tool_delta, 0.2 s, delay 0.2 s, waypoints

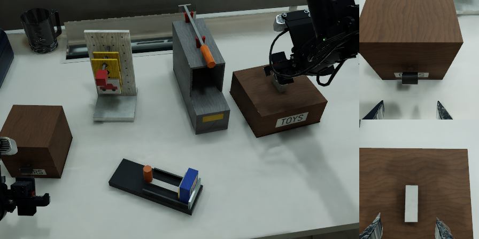R 221 482 576, -17 82 54, 96 0 30, 46. L -278 530 346, 3 58 81, 100 -1 -4, 46. Camera 602, 0 73 68, 100 0 0

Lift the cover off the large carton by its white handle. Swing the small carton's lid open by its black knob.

R498501511500500500494 L502500511500500500499
